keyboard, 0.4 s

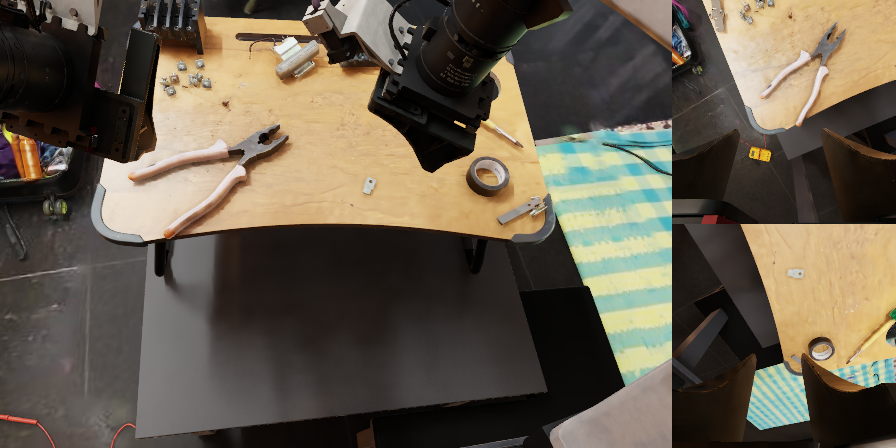R 131 388 293, -23 97 5, 27 1 96, 47. L -185 367 280, 19 77 61, 96 0 -29, 87. Camera 541, 8 89 45, 100 -9 0

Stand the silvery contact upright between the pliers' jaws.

R> a18 f30 w3 q15 l3 x13 L> d24 f32 w21 i3 e7 l1
